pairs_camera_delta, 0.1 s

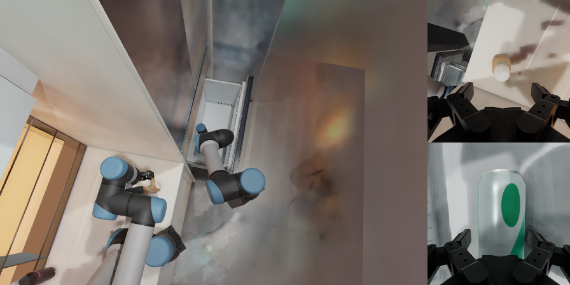R -35 35 2093, 23 53 82, -91 -18 37, 85. L -320 162 1022, -1 29 96, -98 20 -7, 85. Camera 2083, 0 -29 -96

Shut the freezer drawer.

R: position x=-3 y=-19 z=-35 rotation rx=+0.3 ry=+0.0 rz=+0.5 grip=+1 | L: position x=+0 y=+0 z=+0 rotation rx=-0.1 ry=-0.1 rz=+0.0 grip=+1
